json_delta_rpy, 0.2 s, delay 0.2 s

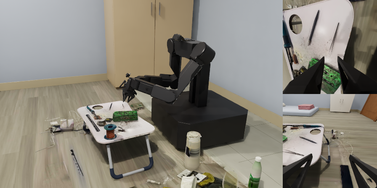R 429 -319 86, 93 0 -37, 1 -100 3, 99. L 466 -91 67, 29 -21 -93, -96 -11 -27, 35. Camera 981 1692 798, -32 -88 -34, -94 34 0

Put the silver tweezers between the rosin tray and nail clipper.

{"left": {"position": {"x": -0.8, "y": -15.2, "z": -3.6}, "rotation": {"roll": 0.1, "pitch": 1.7, "yaw": -4.3}}}
